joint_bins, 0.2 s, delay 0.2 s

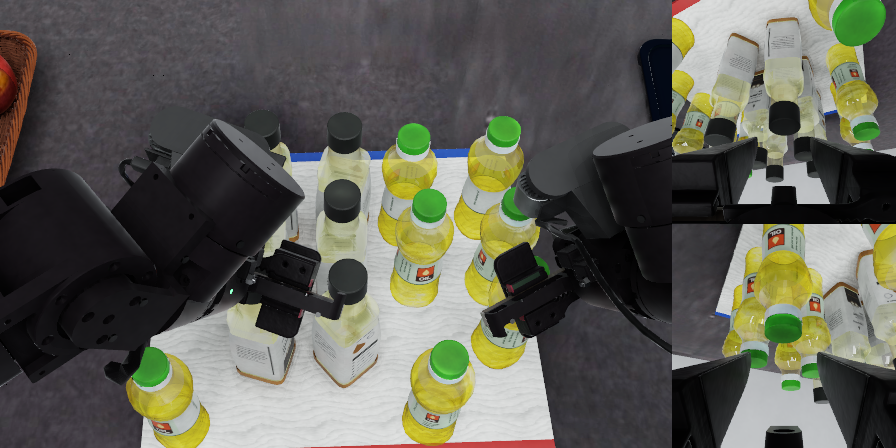R joints 29 70 68 -50 1 0, 287 -149 223, 52 29 -80, -49 87 0, 50. L joints -48 84 82 -57 -16 -24, 274 67 233, 51 -19 -84, 36 93 1, 50. Camera -2 2 760, 51 0 -86, 1 -100 0

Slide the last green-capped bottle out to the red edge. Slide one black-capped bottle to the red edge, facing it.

127 128 112 142 128 127 145 129 127 111 143 128 129 146
